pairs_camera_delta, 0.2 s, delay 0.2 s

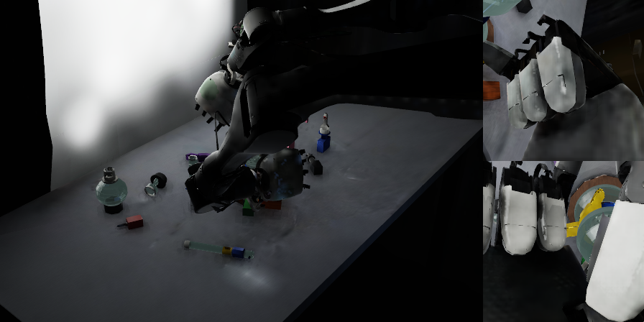R 4 -125 1354, 52 39 76, 76 -62 -20, 29, tips 43 101 69, 46 46 74, 27 74 5, 40 74 -9, 51 73 -27. L 44 35 1265, -5 50 87, 96 -21 17, 5, tips 36 -87 65, 34 -55 67, 12 -75 5, 24 -76 -10, 38 -77 -26. Camera 737, 0 -86 -51

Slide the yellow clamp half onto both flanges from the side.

R: position x=+2 y=+8 z=+10 rotation rx=-3.9 ry=+2.5 rz=+5.6 grip=+5 thumb thumb_x=+0 thumb_y=-1 thumb_z=+0 index index_x=+0 index_y=+1 index_z=+0 ring ring_x=+0 ring_y=+0 ring_z=+0 | L: position x=+2 y=-1 z=+1 rotation rx=+0.1 ry=+0.3 rz=+0.0 grip=+21 thumb thumb_x=+0 thumb_y=-6 thumb_z=+2 index index_x=+0 index_y=+4 index_z=+2 little little_x=+0 little_y=+0 little_z=+0
